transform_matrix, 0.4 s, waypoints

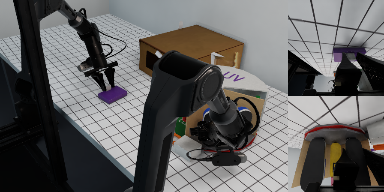R 367 -142 64, 43 65 -63, -83 55 0, 43. L 286 313 35, 4 -46 -89, 99 11 -1, 32. Camera -207 -587 626, 51 68 -53, 80 -60 0
right matrix: -0.348 -0.833 0.431 0.367 -0.526 0.553 0.646 -0.142 -0.776 -0.002 -0.631 0.064; gripper: 0.043
left matrix: -0.099 0.994 0.041 0.286 0.880 0.107 -0.462 0.313 -0.464 -0.009 -0.886 0.035; gripper: 0.032

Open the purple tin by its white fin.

right matrix: -0.359 -0.830 0.428 0.364 -0.524 0.558 0.643 -0.142 -0.773 0.007 -0.635 0.061; gripper: 0.038
left matrix: -0.099 0.994 0.051 0.288 0.879 0.111 -0.463 0.310 -0.466 -0.001 -0.885 0.035; gripper: 0.017
